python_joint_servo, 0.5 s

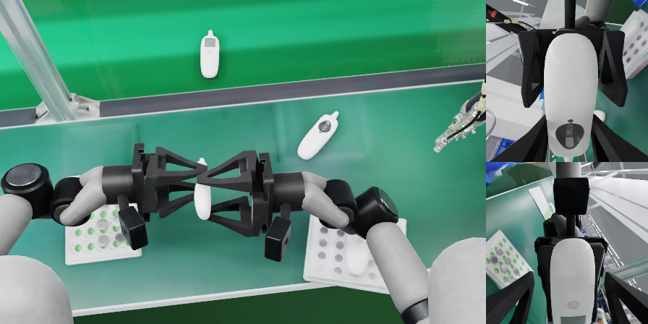R joints 21 24 -10 -112 -26 -69 -46, 305 42 173, 3 100 3, 41 -4 91, 62. L joints -10 48 -32 -94 -43 -71 0, 336 49 163, -2 -100 -4, -40 5 -92, 36. Camera 11 20 860, 45 -4 -89, -10 -100 0
right.servo_j([0.361, 0.425, -0.169, -1.960, -0.459, -1.197, -0.809])
right.gripper.move(0.062)
left.servo_j([-0.176, 0.838, -0.556, -1.642, -0.745, -1.242, 0.000])
left.gripper.move(0.036)

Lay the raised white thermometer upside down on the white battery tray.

right.servo_j([0.364, 0.421, -0.170, -1.957, -0.462, -1.203, -0.806])
left.servo_j([-0.158, 0.831, -0.537, -1.640, -0.740, -1.248, -0.023])
left.gripper.move(0.024)
